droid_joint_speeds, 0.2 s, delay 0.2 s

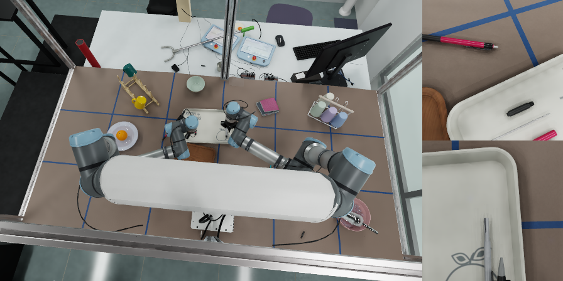R joints 37 -40 73 -85 114 64, 537 -74 68, -1 -1 -100, -2 -100 1, 10. L joints -33 -123 -97 -89 -99 -134, 484 197 78, 19 13 -97, 92 -37 13, 20. Camera -146 8 1650, 35 2 -94, 8 -100 1

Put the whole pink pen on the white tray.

[-0.02, 0.07, -0.10, 0.03, -0.01, 0.02, 1.00, -0.06, 0.11, -0.05, -0.05, -0.14, -0.20, 0.77]
